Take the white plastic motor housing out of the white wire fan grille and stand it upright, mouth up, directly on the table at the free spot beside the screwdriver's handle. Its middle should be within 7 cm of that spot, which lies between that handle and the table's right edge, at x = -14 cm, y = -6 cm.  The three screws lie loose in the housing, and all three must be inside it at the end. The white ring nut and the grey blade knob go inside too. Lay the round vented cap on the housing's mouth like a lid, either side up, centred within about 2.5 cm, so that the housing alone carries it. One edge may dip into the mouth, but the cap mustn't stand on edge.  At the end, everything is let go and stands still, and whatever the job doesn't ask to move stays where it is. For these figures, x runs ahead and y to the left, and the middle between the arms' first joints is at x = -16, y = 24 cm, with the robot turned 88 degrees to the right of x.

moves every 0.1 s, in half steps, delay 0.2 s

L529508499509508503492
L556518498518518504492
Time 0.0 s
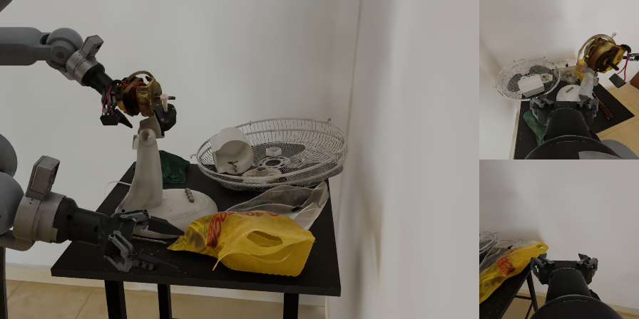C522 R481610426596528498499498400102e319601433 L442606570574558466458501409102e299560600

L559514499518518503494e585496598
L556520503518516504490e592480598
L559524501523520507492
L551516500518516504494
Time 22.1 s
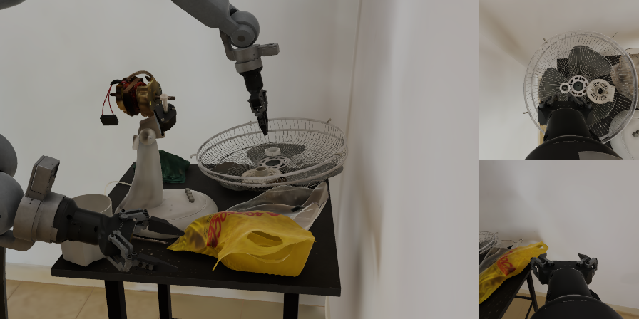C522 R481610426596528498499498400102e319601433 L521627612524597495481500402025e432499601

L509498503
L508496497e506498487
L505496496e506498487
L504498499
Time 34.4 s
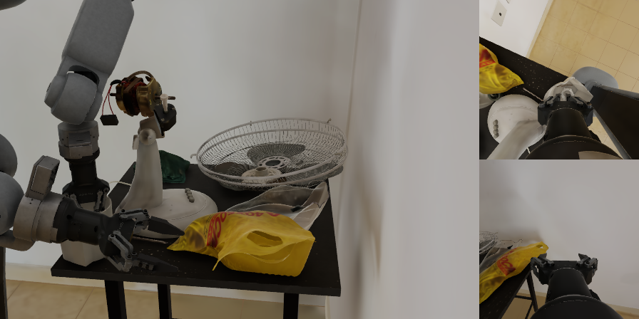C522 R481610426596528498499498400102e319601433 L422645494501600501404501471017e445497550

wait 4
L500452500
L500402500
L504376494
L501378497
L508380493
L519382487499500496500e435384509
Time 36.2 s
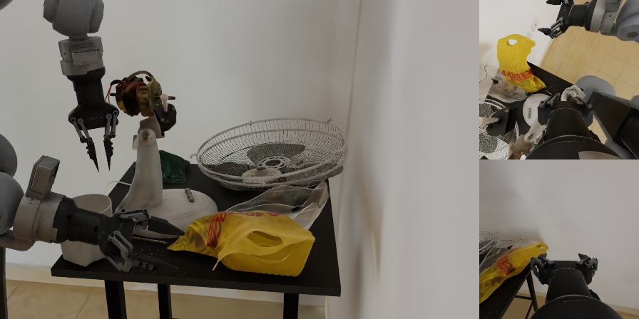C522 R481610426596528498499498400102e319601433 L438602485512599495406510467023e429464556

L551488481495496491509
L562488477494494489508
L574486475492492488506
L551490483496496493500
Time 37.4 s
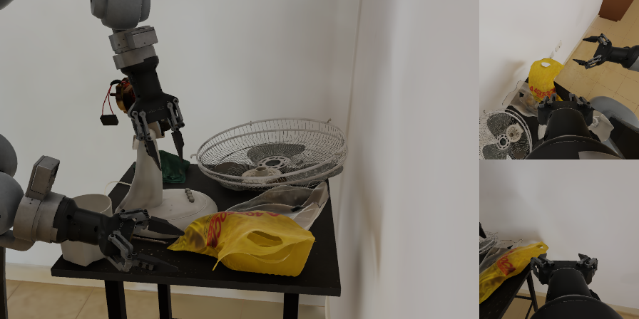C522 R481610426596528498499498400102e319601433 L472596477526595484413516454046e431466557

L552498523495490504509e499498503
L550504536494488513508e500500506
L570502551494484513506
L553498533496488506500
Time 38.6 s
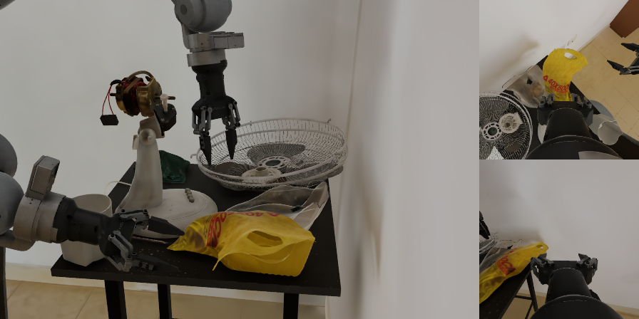C522 R481610426596528498499498400102e319601433 L491604499510598482426495433055e434472562

L502528544505492509500
L497536549506490511500
L489548561504486513500
L494532544503490509500e506510487
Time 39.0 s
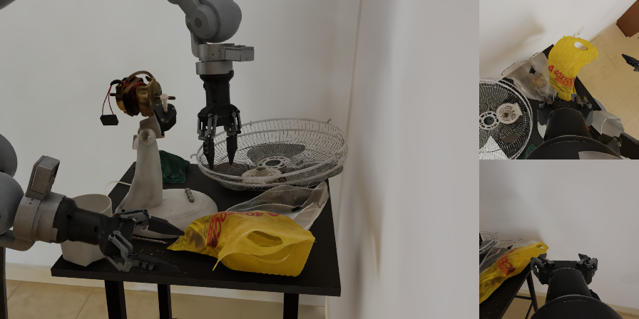C522 R481610426596528498499498400102e319601433 L490612509502599484432490428055e436474561

L492532539503492509500e506508479
L491542541503492509500
L487552549505490509500
L489538537504492507500
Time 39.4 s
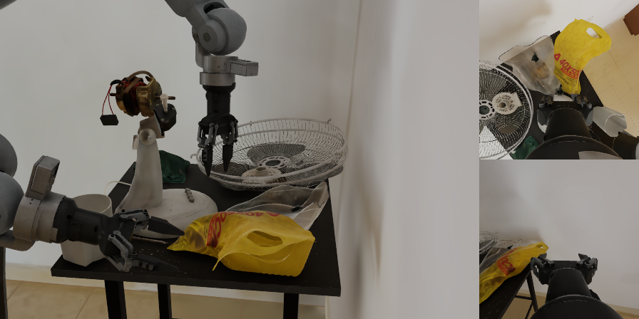C522 R481610426596528498499498400102e319601433 L487620518496599486438486423055e438478560

L491532518501496504500
L492534509e507514477
L489536506501498502500e508514472
L489528506
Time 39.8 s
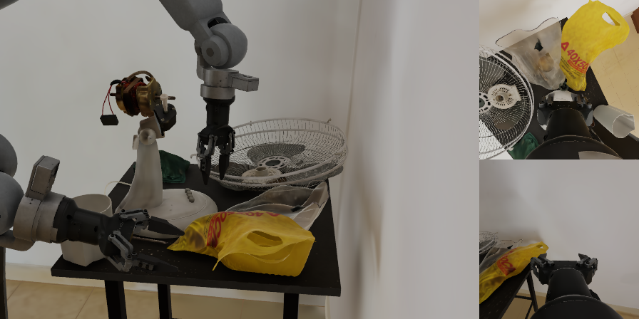C522 R481610426596528498499498400102e319601433 L485627523493599487441485420055e440482560

L495522504501498502500
L497516503
L497514503
L499512503
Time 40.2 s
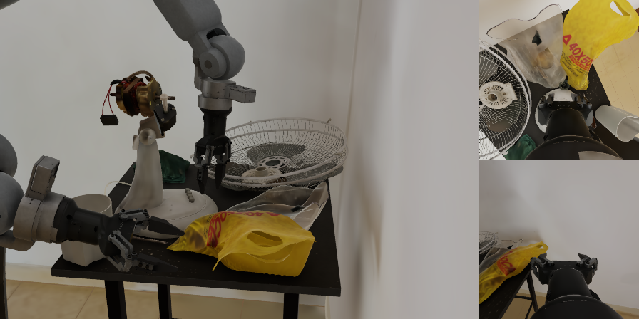C522 R481610426596528498499498400102e319601433 L483632523491599488442485420055e441485558

L497514503
L497514503
L497510503501498502500e502506487
L499506503e502502487
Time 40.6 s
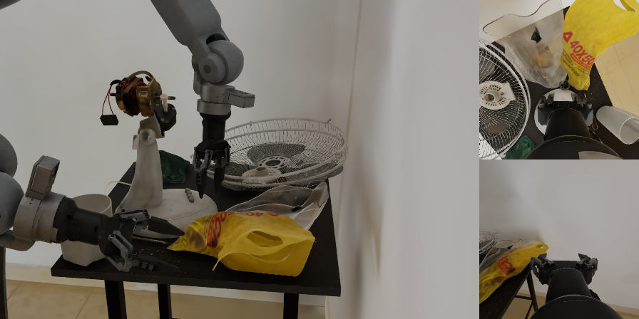C522 R481610426596528498499498400102e319601433 L482635524491599488442485420055e442486558

hold
hold
hold
hold
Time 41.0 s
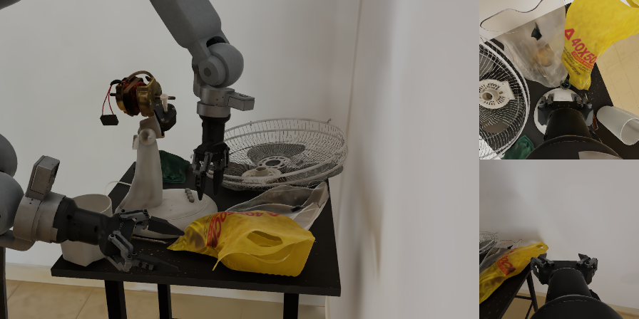C522 R481610426596528498499498400102e319601433 L482636524491599488443485419055e442487556

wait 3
L500506494501514496500
L499514490504528492500
L495520485504534492500
L494522483501534491500
L496524482501532491500e506516498
L494528481502532493500e507522502
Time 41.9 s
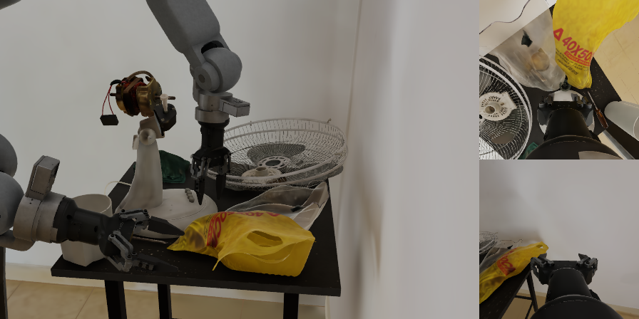C522 R481610426596528498499498400102e319601433 L483639522495600492426491434055e443488553

L494518483499518496500
L499516490499508498500
L503518491501508497500
L503520491501510497500
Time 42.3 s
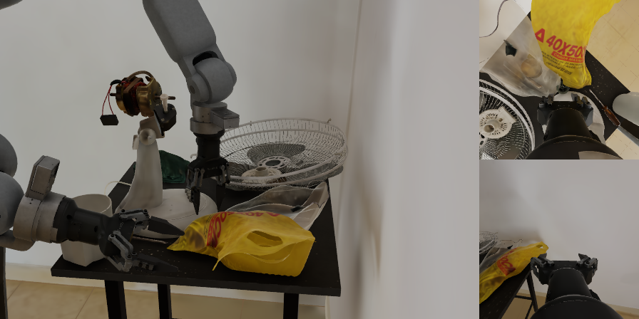C522 R481610426596528498499498400102e319601433 L482643520498600493417494445055e444491552

L503514491499508498500e506518517
L504510492e506518523
L503512495499500498500
L503512495
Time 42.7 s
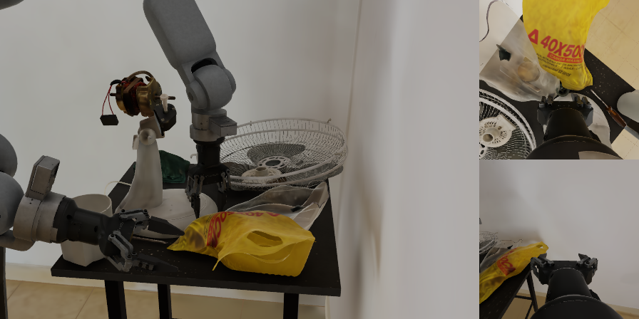C522 R481610426596528498499498400102e319601433 L483647519498600494414495450055e444494552

L503508495
L502506493
L504506492
L503504495e504510511
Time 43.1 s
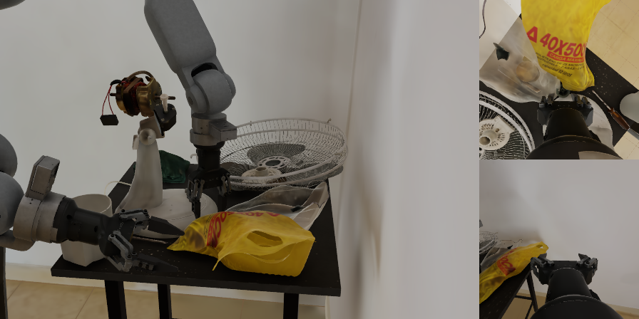C522 R481610426596528498499498400102e319601433 L483649518499600494414496450055e445497553

L501502496e502508512
hold
hold
hold
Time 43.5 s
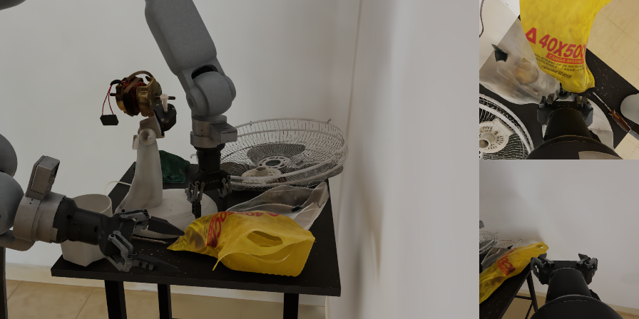C522 R481610426596528498499498400102e319601433 L483650518499600494413496450055e445498554

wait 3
L502502499500504500500
L502504499
L501508497
L501508497500504500500
L499506498500504500460
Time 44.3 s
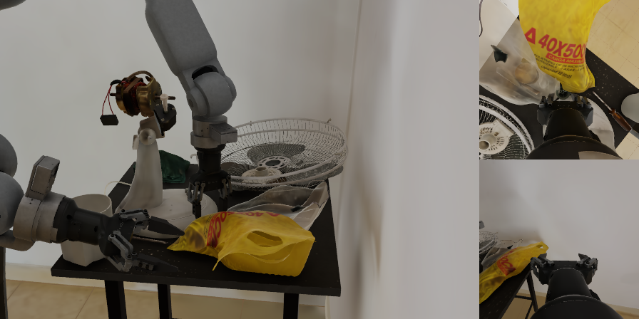C522 R481610426596528498499498400102e319601433 L484650518499600494413496451055e446498554

L499504498500502500460
L500504500500502500460
L500502500500502500460
L498502501500502500460
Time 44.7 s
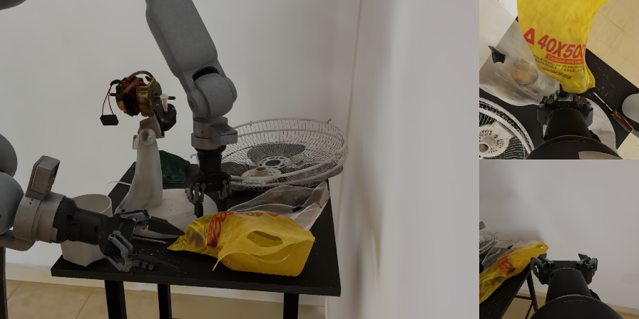C522 R481610426596528498499498400102e319601433 L484651517499600493412496452048e446499553

L499492504
L501482510
L503464520501500502490e494476525
L509452527499500504490e492468532
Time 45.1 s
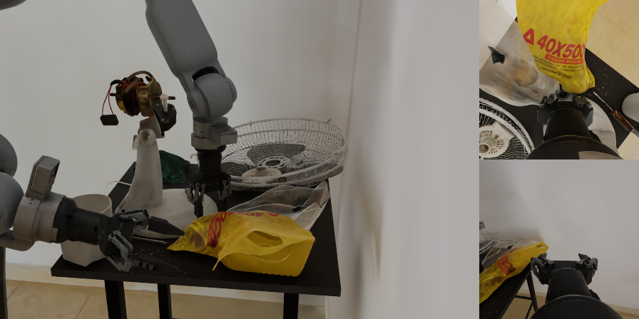C522 R481610426596528498499498400102e319601433 L483650518499600493412496453048e445497555

L515424520496500508490
L522402516495500510490
L525432513
L517476507
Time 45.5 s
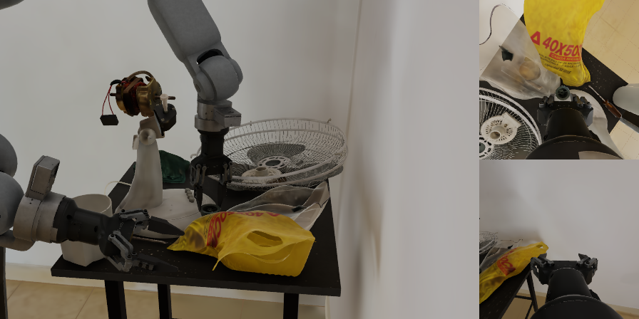C522 R481610426596528498499498400102e319601433 L484636522492599492412489454048e444492558

hold
hold
hold
hold
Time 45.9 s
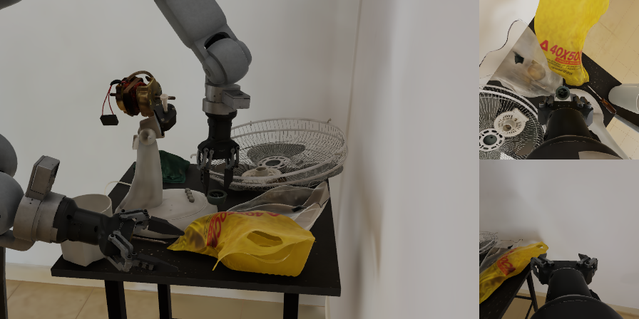C522 R481610426596528498499498400102e319601433 L487633522493599491412490453048e442488559

hold
L515462474497490499490
L527424449493480498490
L537402427489480493490
L529404423491482491490
L509412419491486492490e471440470
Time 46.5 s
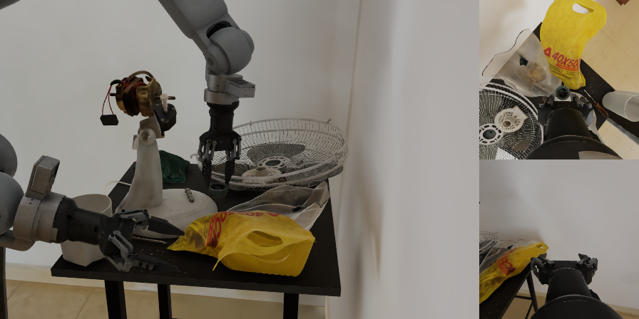C522 R481610426596528498499498400102e319601433 L490622515495599487418489444048e440483559

L499414416491490492490e468438462
L485424418494496489490
L470430417496500489490
L454450420499508492490
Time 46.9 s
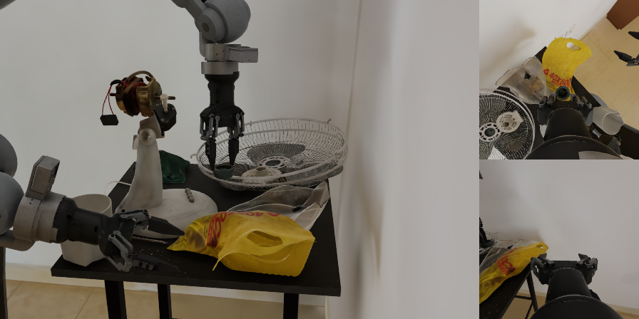C522 R481610426596528498499498400102e319601433 L491605500503598481423490437048e434472554

L453466434499512492490
L454474444499510492490
L467482465499506496490
L461488465501510496490e492490503
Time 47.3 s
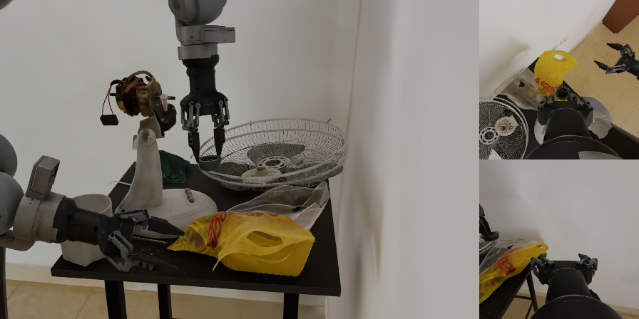C522 R481610426596528498499498400102e319601433 L483597486508598481419495441048e429464550

L450492464502512493490e491488503
L431490451500516494490
L454492469501510496490
L449502481502510499490
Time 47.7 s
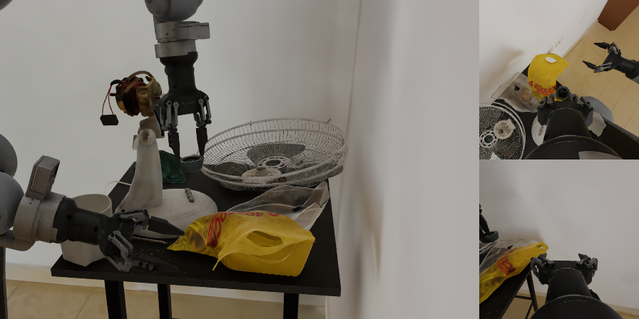C522 R481610426596528498499498400102e319601433 L474595479511597480415499447048e426461549

L441506486503510497490e497496511
L423508484503514497490e499498515
L445506487500510500490
L449512500500506500490
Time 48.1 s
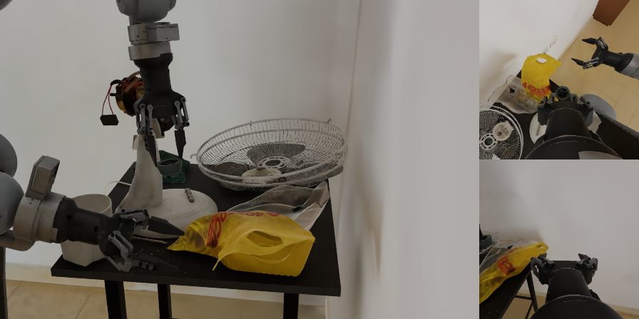C522 R481610426596528498499498400102e319601433 L463596476511598482411502454048e424459549

L443514506502506499490
L421522509504510501490e505504515
L449514504502508499490e513512519
L448518509501506504490
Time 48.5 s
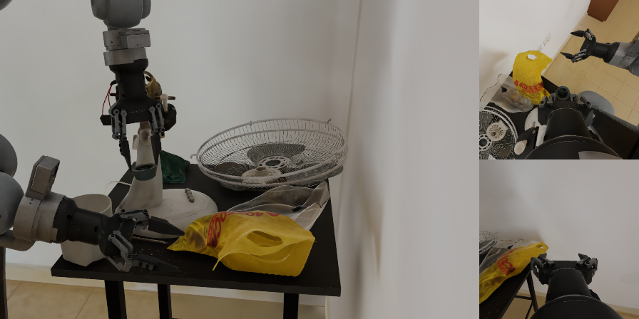C522 R481610426596528498499498400102e319601433 L453599477512598483409503458048e424458550

L447522518503506501490
L432528523503506503490
L450518515e515516518
L455520517503504501490e520522523
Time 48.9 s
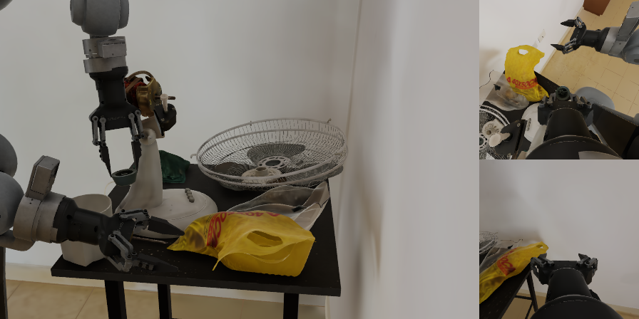C522 R481610426596528498499498400102e319601433 L442603481509598484408502461048e426460553

L446526522503504501490
L435530528503506503490
L456520519501504504490e515518514
L466518518501504504490e518524517
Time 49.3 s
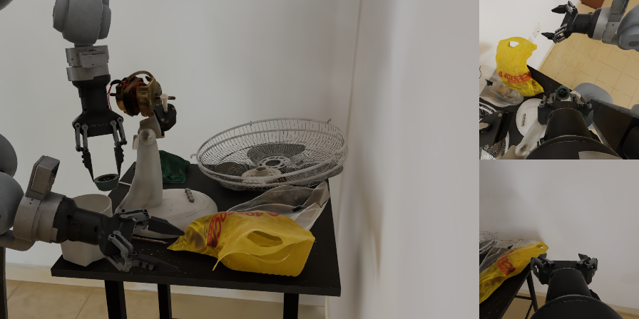C522 R481610426596528498499498400102e319601433 L433607485508599486407502464048e428463555

L469516515
L467516515503502501490
L475512513
L480510509e513520515
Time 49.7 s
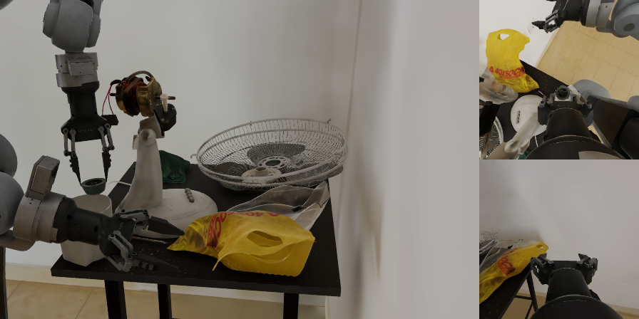C522 R481610426596528498499498400102e319601433 L427611489507599487406502465048e430466558

L484510509501502502490e516522518
L483508506
L487506504
L487506504
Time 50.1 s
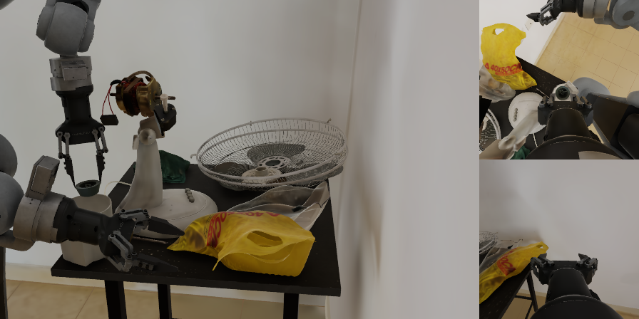C522 R481610426596528498499498400102e319601433 L424613491506599487406501466048e432468559

L489506506
L491506505e509514509
L495504504e508514510
hold
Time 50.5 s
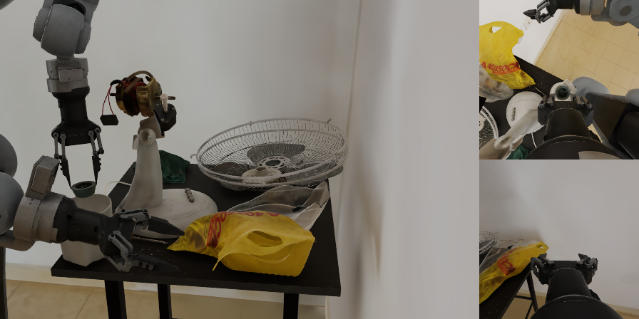C522 R481610426596528498499498400102e319601433 L422614492506599488406501466048e432469559

L501498496
L501498496
hold
hold
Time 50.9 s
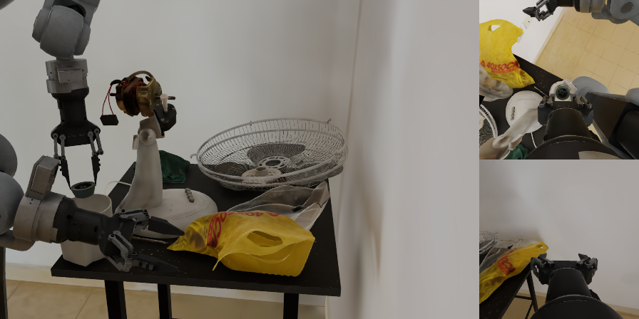C522 R481610426596528498499498400102e319601433 L421614492505599487406501466048e434471560

hold
L500524500
L500550500
L497564505
L499564504e536570494
L501558502e535572505
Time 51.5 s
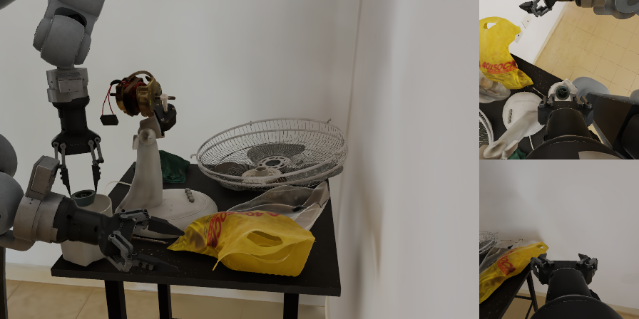C522 R481610426596528498499498400102e319601433 L421622492506599487406501466048e437477558

L497548499
L501536497
L503522501
L501520504e511534513
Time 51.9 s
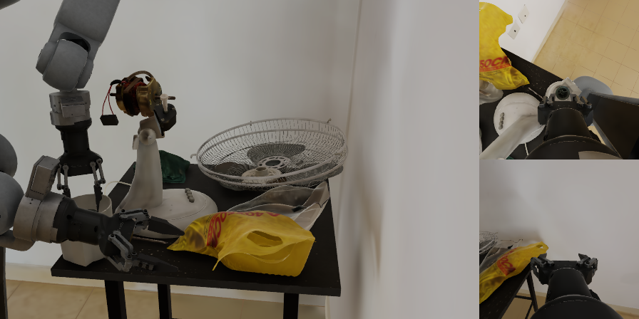C522 R481610426596528498499498400102e319601433 L421631492505599487406501466048e442487558

L503520501e512540517
L497520499
L501514497
L502514499
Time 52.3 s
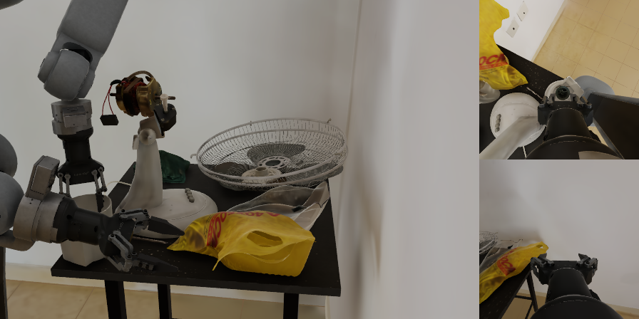C522 R481610426596528498499498400102e319601433 L421635492505599488406501466048e444493558

L500514500
L499516503e507526508
L501514502e506526511
L500506500501500502514
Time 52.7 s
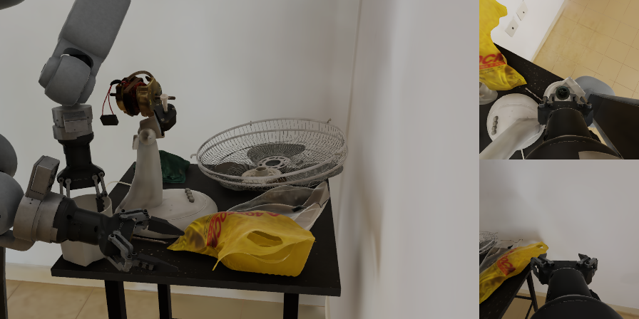C522 R481610426596528498499498400102e319601433 L421638492506599487406501466048e445496558

L501500497501500502507
L501500497500500500505
hold
hold
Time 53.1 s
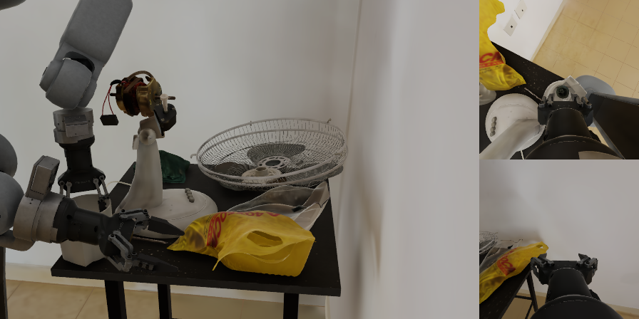C522 R481610426596528498499498400102e319601433 L421639492505599488406501466054e445498559

hold
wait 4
L500450500
L500402500
L505376496
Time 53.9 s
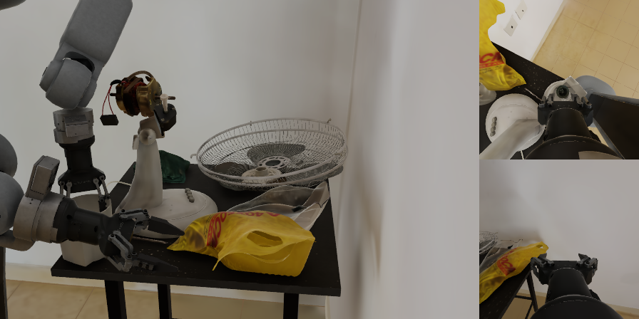C522 R481610426596528498499498400102e319601433 L420636493504599489406500466054e444494561

L500378500
L502380506496504499500
L504380511491506499500e424394563
L502382525486506496500e408404590
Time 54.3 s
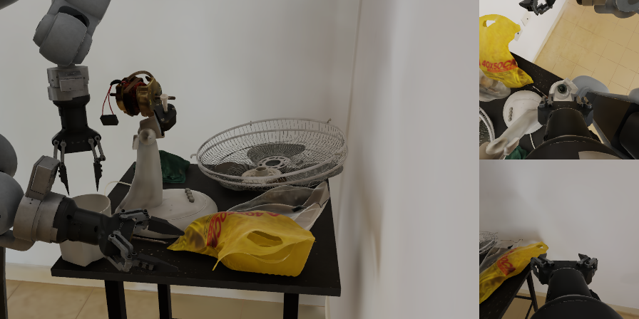C522 R481610426596528498499498400102e319601433 L421612493504599487405500467054e435477571

L504384537484510495500
L503392547480510498500
L508392548478510497500e354444618
L516394556480508496500e335442593
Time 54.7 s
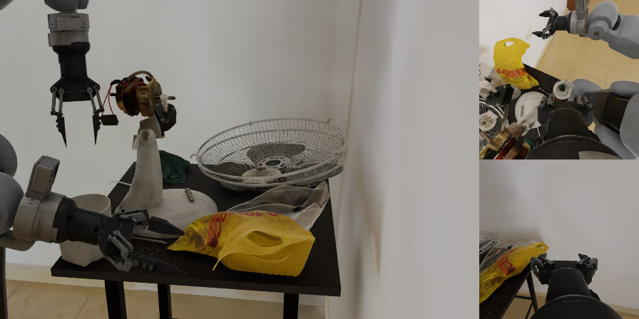C522 R481610426596528498499498400102e319601433 L422588498504597475403498474054e415463592

L525396557482506496500
L539402559485502494500
L550408561485498494500e380504557
L566418566489494493500e403506539
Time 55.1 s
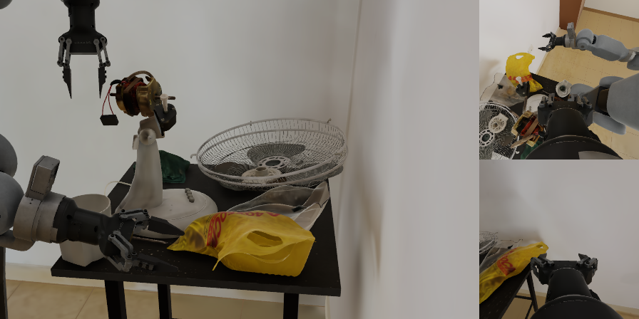C522 R481610426596528498499498400102e319601433 L425567510504593462402497481054e388457610

L578426569493490492500
L576448557497488492500
L568466547500486494500e473476482
L561478545503488497500e478460465
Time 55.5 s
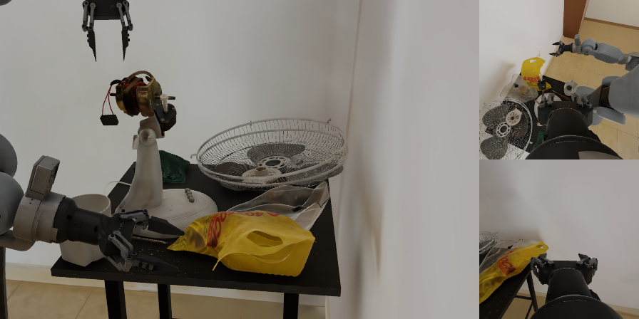C522 R481610426596528498499498400102e319601433 L438553522511590458403501477054e373458616

L547484533503490497500
L551492532505490496500
L556498536507488496500e501460453
L567498543509484495500e505452439
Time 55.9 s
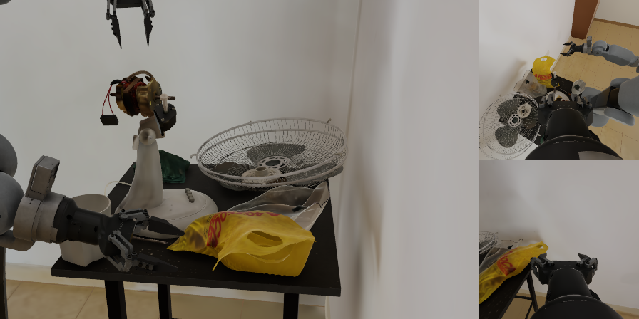C522 R481610426596528498499498400102e319601433 L448550529515591461404504471054e370453612

L549498532508488497500
L548506530506490498500
L558512535506488498500e523470448
L566516541508484497500e527464434
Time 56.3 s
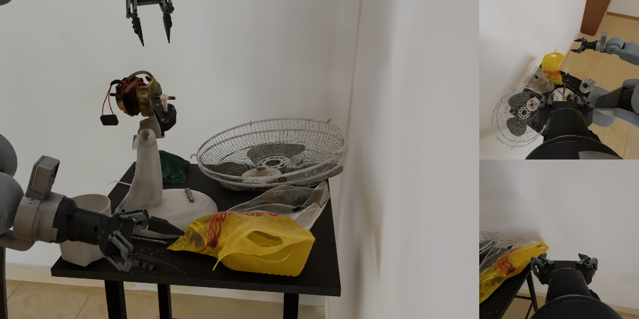C522 R481610426596528498499498400102e319601433 L458550535520592467407507463054e372447603

L549510532508488497500
L544518530506492500500
L551526534506490500500e537484452
L560532541508488497500e544482443
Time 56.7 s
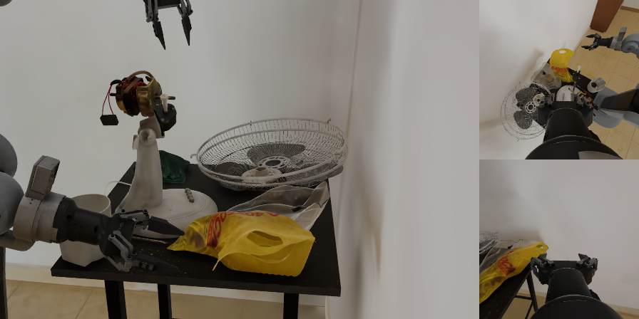C522 R481610426596528498499498400102e319601433 L468553541523593473410510457054e377443595

L542520532506492498500
L537528530504494501500
L546536531504494501500e547504472
L551546538504492501500e555508469
